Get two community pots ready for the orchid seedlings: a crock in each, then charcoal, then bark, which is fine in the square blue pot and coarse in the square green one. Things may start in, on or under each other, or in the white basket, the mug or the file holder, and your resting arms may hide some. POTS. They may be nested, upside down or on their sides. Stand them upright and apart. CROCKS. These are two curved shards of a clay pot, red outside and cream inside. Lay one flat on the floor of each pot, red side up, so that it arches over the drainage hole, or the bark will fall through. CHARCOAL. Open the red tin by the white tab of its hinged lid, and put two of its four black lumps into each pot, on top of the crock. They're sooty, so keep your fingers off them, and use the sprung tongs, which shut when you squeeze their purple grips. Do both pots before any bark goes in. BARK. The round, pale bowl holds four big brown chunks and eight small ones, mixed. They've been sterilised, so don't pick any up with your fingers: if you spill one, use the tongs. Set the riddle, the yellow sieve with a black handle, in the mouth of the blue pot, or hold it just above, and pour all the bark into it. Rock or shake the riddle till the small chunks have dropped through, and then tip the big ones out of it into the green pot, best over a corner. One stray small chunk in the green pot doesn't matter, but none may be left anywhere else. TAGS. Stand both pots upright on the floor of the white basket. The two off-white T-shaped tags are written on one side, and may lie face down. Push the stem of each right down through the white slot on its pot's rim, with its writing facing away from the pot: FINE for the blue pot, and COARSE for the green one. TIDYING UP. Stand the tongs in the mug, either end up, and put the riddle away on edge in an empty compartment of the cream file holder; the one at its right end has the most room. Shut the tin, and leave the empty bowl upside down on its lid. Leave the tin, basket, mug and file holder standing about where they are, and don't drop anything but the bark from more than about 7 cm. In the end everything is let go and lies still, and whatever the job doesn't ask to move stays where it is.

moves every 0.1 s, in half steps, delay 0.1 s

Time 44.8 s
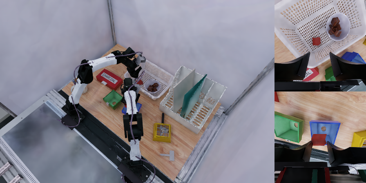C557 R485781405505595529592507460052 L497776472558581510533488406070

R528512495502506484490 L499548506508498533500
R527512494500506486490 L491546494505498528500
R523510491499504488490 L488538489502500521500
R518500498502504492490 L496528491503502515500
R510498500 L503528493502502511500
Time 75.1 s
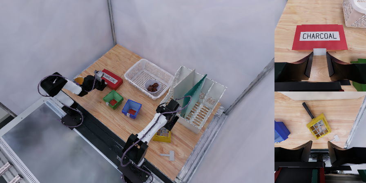C557 R543771362522594526577500437058 L430798467553543573581501441044

L500490500492500506490
L500480500483500511490
L503468501474500518490
L502462499467500522490
L500460500465500524490
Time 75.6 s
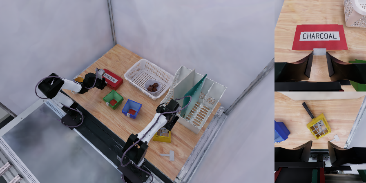C557 R543771362522594526577500437058 L431796468550551570581501441044

L499460498464500525490
L496460498464498525490
L497460499462498526490
L498464501463498527490
L498464501463498527490
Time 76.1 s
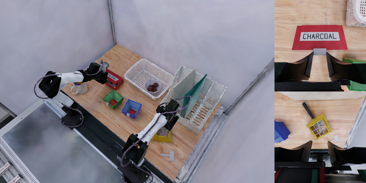C557 R543771362522594526577500437058 L433788471542571556580501440044

L498466501463498527490
L497466499463498527490
L497468499463498527490
L497468499461498529490
L496470501461498529490
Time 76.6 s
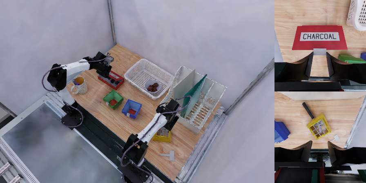C557 R543771362522594526577500437058 L436781475530587540580500440044

L496470501461498529490
L494472499461498529490
L492472496460500530490
L492474496460500530490
L491476494460500530490
